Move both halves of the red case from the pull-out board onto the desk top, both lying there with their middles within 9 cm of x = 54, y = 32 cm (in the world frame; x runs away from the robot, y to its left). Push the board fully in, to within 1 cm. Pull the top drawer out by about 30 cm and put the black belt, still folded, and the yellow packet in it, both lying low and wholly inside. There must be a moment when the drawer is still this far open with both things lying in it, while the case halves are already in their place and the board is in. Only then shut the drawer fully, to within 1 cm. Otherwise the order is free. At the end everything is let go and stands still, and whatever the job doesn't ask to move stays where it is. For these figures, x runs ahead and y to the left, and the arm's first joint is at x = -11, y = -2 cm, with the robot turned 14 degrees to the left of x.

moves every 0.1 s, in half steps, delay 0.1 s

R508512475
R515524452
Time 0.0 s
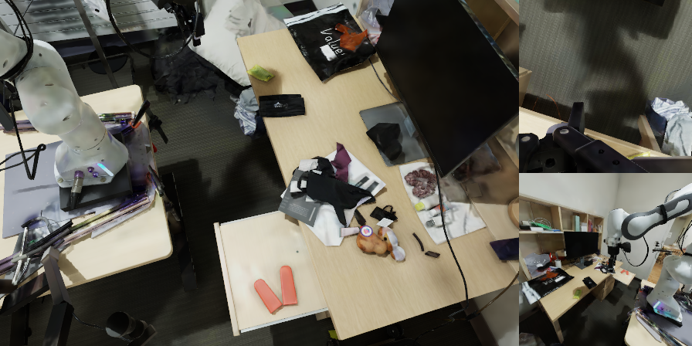C564 R452673439492599490443504582088e370567372

R530548409500508500500
R547564376500514497500
R554576352501524494500
R553578342501532492500
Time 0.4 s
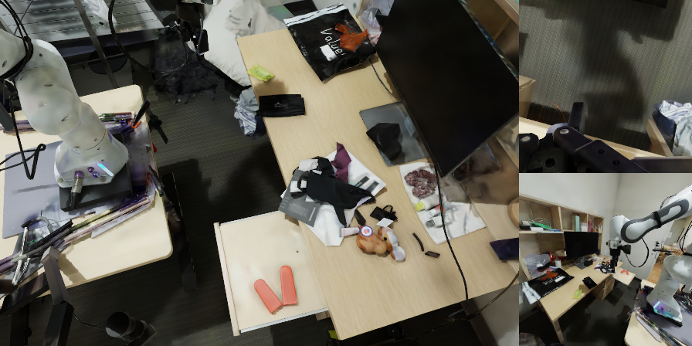C564 R456680428490599491448503586088e371567371

R551580342500538490500
R547578345498540491500
R547580347498542491500
R550582350498544491500
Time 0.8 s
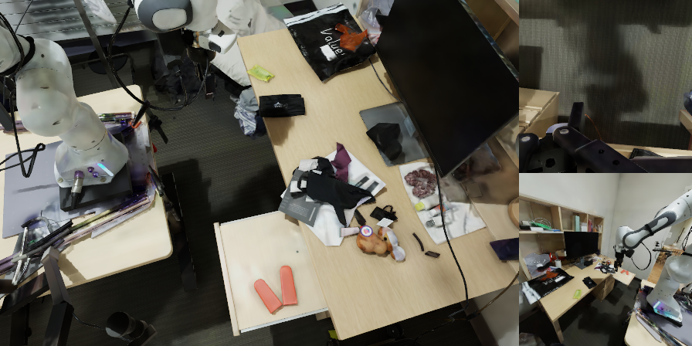C564 R464693402491599494469503595088e374567371

R551586349497546492500
R551588349497546492500
R552590351496548495500
R552590351496548495500
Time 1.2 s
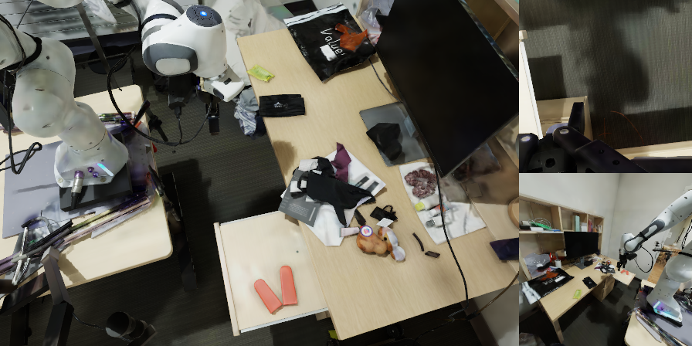C564 R472705380493600497492503600088e384566372

R554592352496548495495
R558590351496548495495
R561592349496548498489
R562592350496548498495
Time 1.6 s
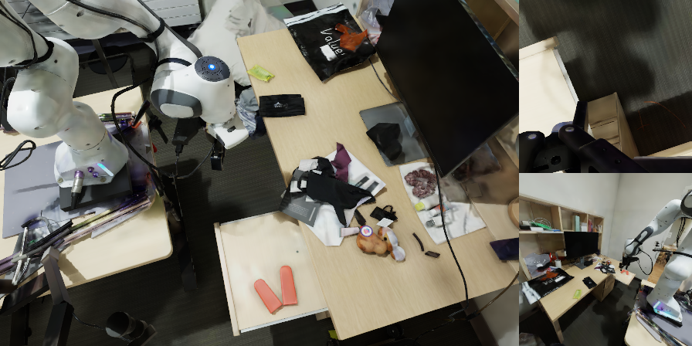C564 R477716361495600498513503599082e398568370

R564596352498550497495
R565598354499550496500
R564600352500548497500
R564600349500546497500
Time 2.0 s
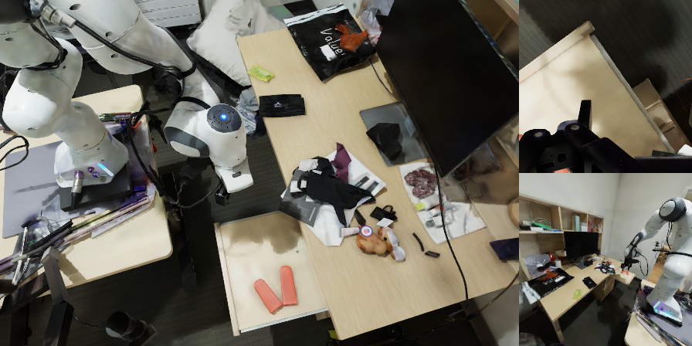C564 R485730337496600498542503591077e419576365

R564600346500544497500
R566602348501544494500
R567602350501544494500
R568604354501544494500
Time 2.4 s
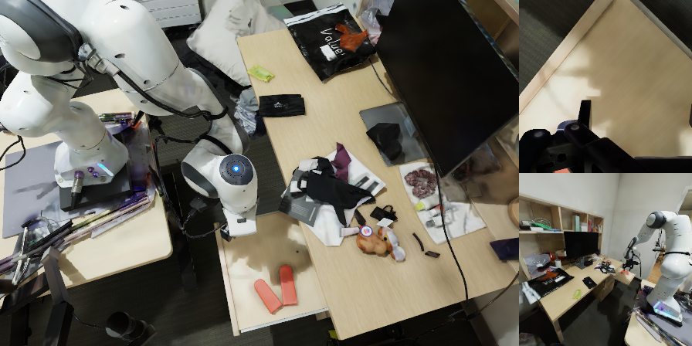C564 R492742315497600499563503578077e434588356

R568604354501538494500
R569606355503536495500
R565602366505526496500
R561598377506516498500
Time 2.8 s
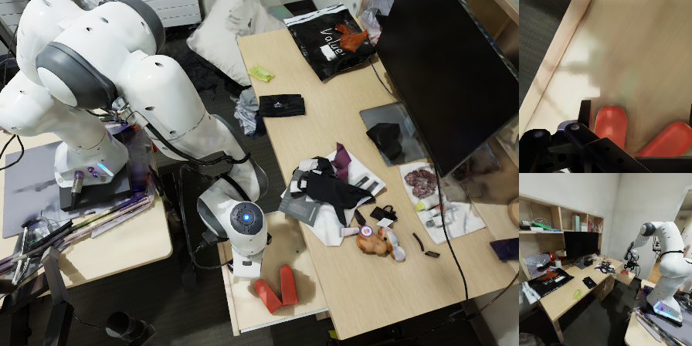C564 R498754295499600498574502567077e443601347

R552580408504510499500
R544564434504506499500
R531540465
R524522486
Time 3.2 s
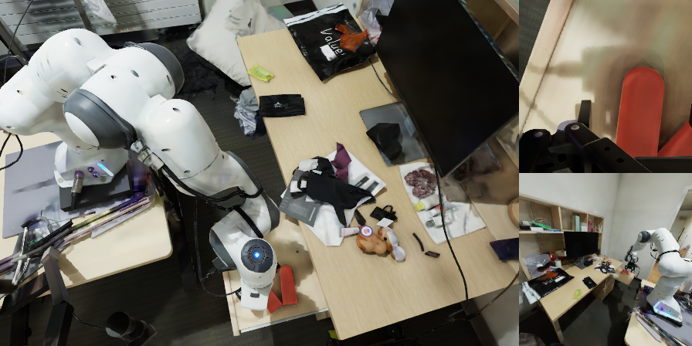C564 R504765281499600497577502563077e448614338

R515510496506502498500
R508502501507502499500
R505500503507502499500
R502500503507502499500
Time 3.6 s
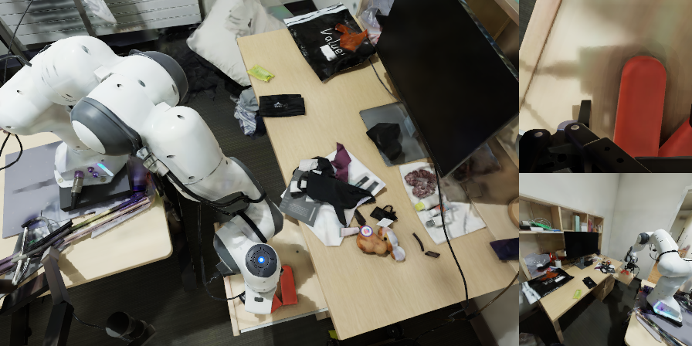C564 R506767279499600498577502564077e449618337

hold
hold
hold
hold
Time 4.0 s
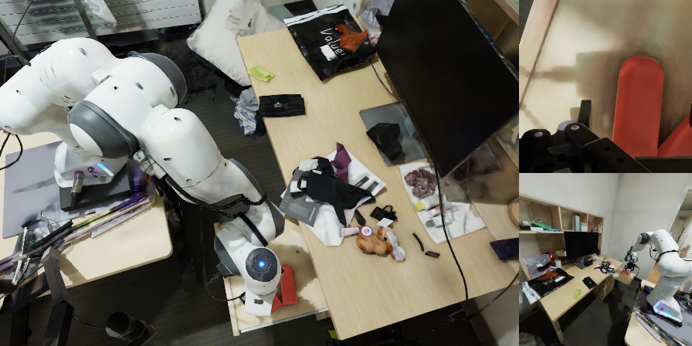C564 R506767280500600500578500562077e448618336

hold
hold
hold
hold
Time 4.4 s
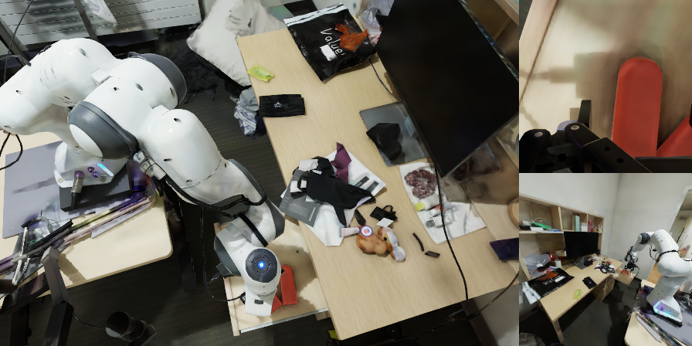C564 R506767280500600501578500563077e448618336

hold
R504518502
R507538505
R507548505
R506552501
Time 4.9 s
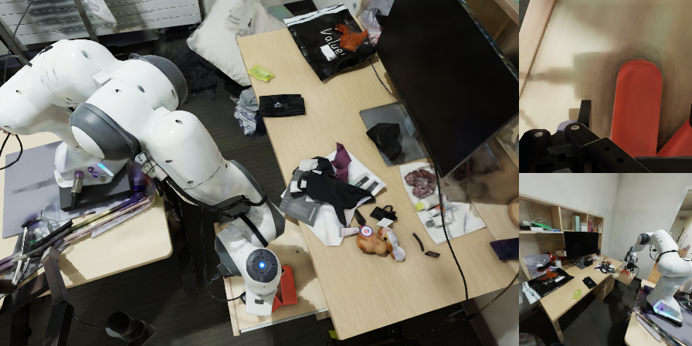C564 R506769281499600501578500563077e449619336

R505538496
R507522492
R508508491495500497460
R508502491495500497460
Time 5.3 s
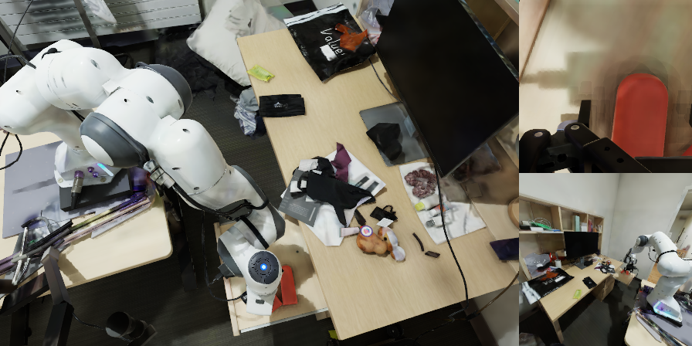C564 R506775282498600502577500563075e450624335

R507500492495500497460
R505500493495500497460
R503502495496500498460
R502502499499500498460
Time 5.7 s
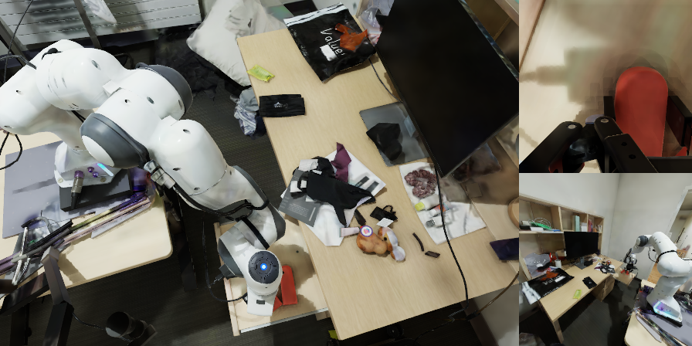C564 R507774280499600501577500563040e450624335

R498502501499500498460
R498502501500500500460
R497502502500500500460
R497502502
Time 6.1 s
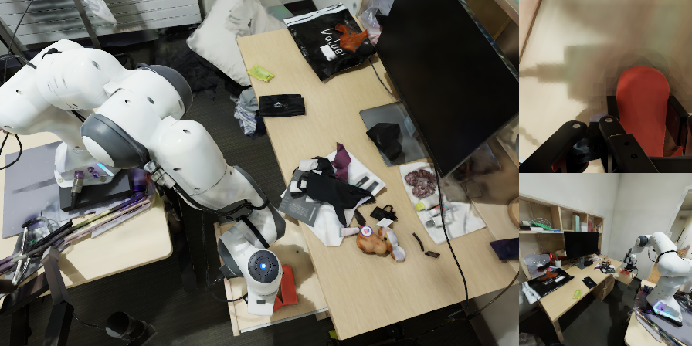C564 R507774280500600500577500563040e450624335

R497502502
R497502502
R497502502
R497502502
R496502501
R496502501
R496502501
R497502502
R496502501
R497502502
R496502501
R496502501
R496502501
R496502501
R496502501
R496502501
R495478504
R495454507
R492414529
R491374550
R496348588
R494336620500498503490
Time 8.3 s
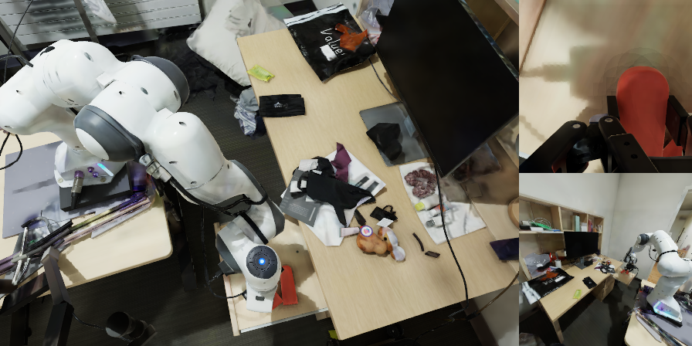C564 R508766285501600500577499564040e448616339

R490350648500484503490
R487366664499470506490
R484386669499458506490
R485402668498454504490
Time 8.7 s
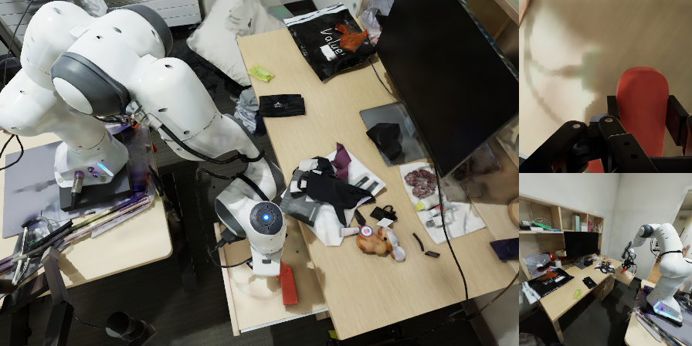C564 R510751304501600501569498572040e445601349

R490414667497450502490
R494424666498448501490
R500432664497446500490
R504438663497446500490
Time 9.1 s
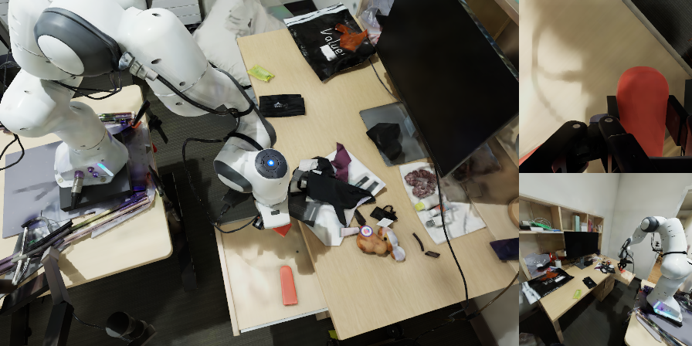C564 R511742331499600501549499587040e439591361

R508444660496446498490
R510450661496446498490
R513456661496444498490
R516460658499444498490
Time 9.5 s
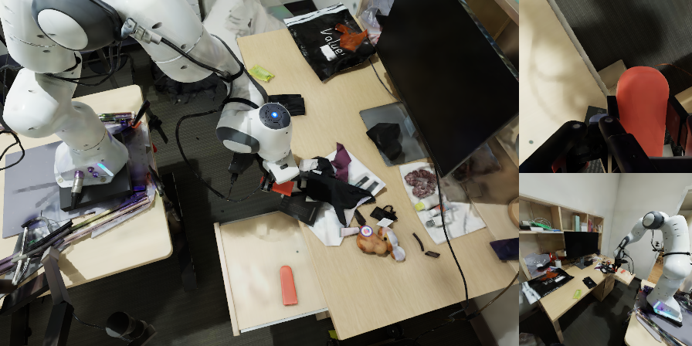C564 R512737358499600501523499597040e436587370

R518464657499446498490
R519468656497446500490
R524472655497446500490
R529474656496446501490
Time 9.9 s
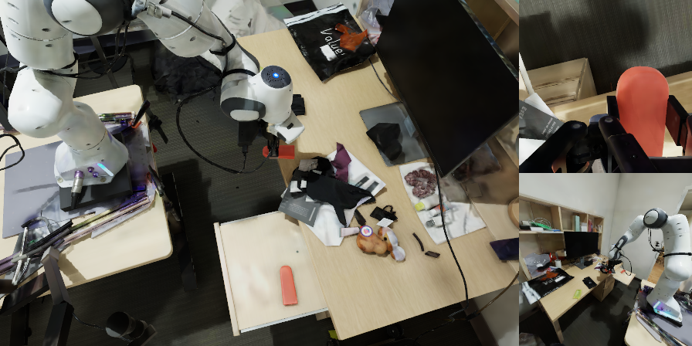C564 R514735385500600502495498600040e435586378

R532482656496446501490
R537490655494446502490
R539500655494446502490
R542506658494444502490
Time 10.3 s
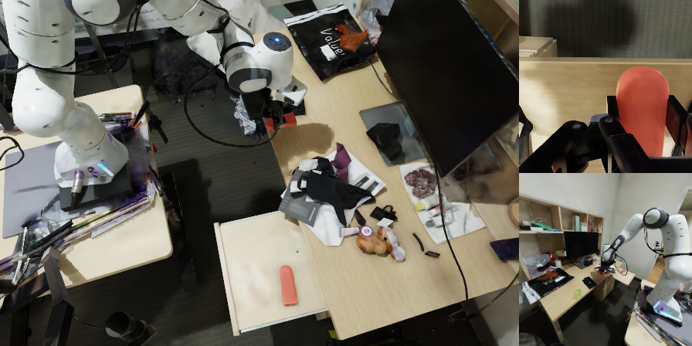C564 R516733412501600502468498595040e435587385

R545512659494444502490
R548514659494446502490
R549520658494446502490
R550524659493446501490
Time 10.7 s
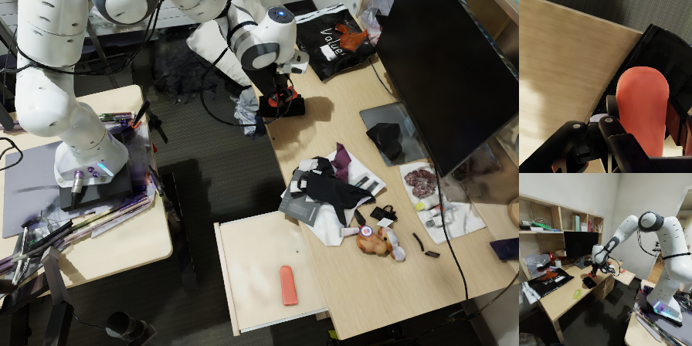C564 R519735438501600503442498582040e440594394

R553530660493456501490
R554536661491468502490
R553546650491480502490
R554554638492490499490
